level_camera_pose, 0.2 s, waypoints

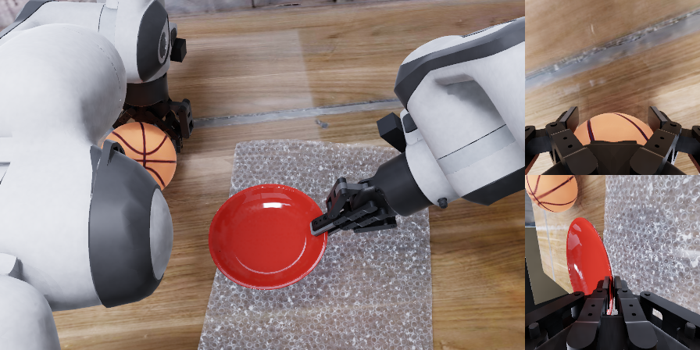R 86 794 459, -75 66 -8, 66 75 4, 5. L -180 859 646, -2 99 -16, 98 -1 -22, 79. Camera 894, 0 83 56, 100 0 0
R522699365425566492566575504005 L455715411498599484598499478079

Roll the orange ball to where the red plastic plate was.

R527699372425565493565576505000 L452714402495598480598500478079
